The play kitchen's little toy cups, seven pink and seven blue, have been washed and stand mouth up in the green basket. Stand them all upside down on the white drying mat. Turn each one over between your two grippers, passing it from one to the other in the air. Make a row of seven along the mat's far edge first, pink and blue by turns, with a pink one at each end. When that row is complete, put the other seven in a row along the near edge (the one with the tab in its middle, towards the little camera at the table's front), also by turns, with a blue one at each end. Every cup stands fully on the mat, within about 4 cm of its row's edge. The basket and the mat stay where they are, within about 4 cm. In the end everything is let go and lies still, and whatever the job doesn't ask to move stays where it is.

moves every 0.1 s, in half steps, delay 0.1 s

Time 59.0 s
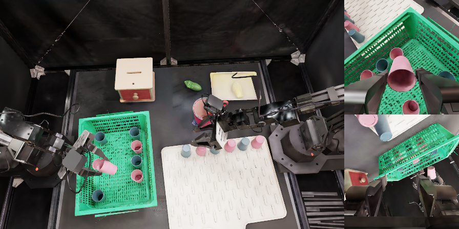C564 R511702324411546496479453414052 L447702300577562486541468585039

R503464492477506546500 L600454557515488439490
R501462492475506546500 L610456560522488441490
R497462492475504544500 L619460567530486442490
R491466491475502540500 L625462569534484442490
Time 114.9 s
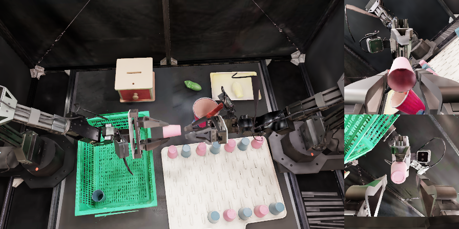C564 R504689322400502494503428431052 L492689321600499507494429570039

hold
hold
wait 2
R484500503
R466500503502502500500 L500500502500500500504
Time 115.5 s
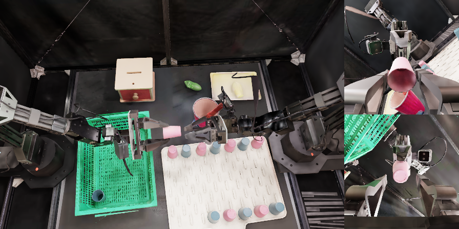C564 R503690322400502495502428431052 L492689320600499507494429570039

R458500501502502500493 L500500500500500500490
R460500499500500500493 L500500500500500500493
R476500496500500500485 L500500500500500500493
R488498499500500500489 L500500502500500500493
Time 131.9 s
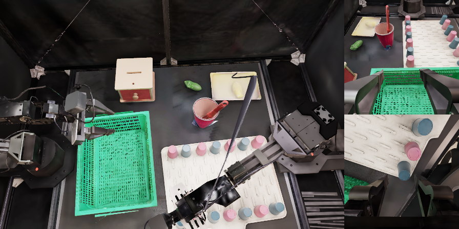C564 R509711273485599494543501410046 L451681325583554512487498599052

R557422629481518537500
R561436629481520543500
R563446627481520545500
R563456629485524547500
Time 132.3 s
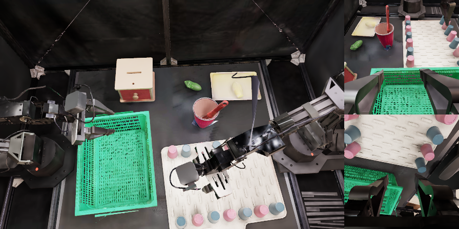C564 R518697292460591486533500406046 L451681326583554512487498599052

R563464629487526547500
R561470625488530549500
R559474625490534551500
R555480620495536546500
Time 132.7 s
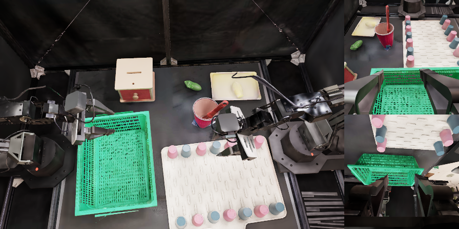C564 R529687315429570489515499401046 L451681326583554512487498599052

R552486616497538538500
R538498589500530522500
R523508564501522510500
R508520531502510500500
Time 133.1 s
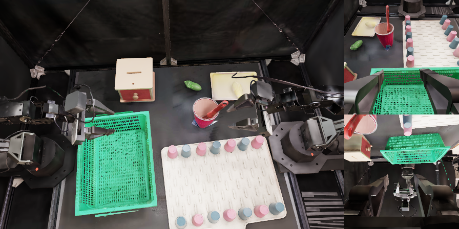C564 R538680332414551504495499400046 L451681326583554512487498599052

R499526514500504494500
R494530504501500490500
R492530501501500490500
R492532503501500490500
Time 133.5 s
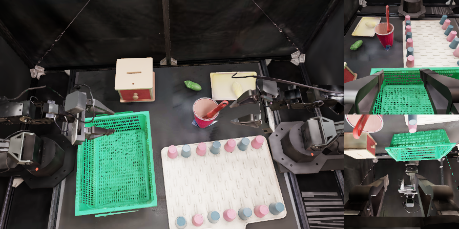C564 R539679333414550505494499400046 L451681326583554512487498599052

R492530503501500490500
R494524502501500492500
R496514502
R498508500
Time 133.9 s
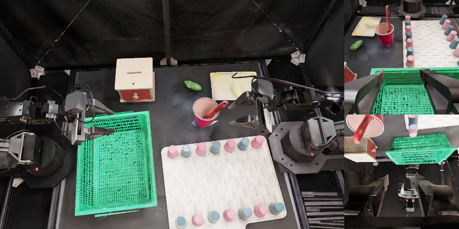C564 R538683333416553505494500400046 L451681326583554512487498599052

hold
hold
hold
hold
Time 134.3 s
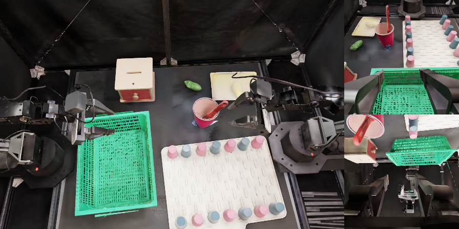C564 R538683333416554505494500400046 L451681326583554512487498599052

hold
hold
hold
hold
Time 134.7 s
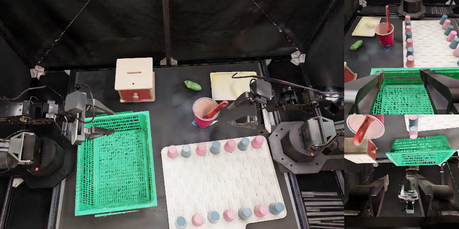C564 R538683333416554505494500400046 L451681326583554512487498599052

hold
hold
hold
hold
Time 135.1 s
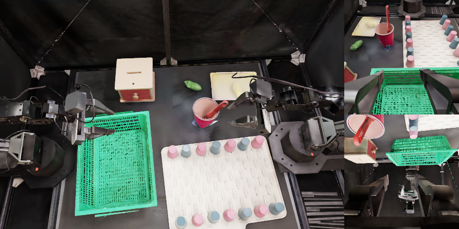C564 R538683333416554505494500400046 L451681326583554512487498599052

hold
hold
hold
hold
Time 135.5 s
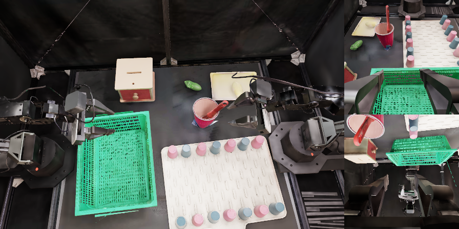C564 R538683333416554505494500400046 L451681326583554512487498599052

done
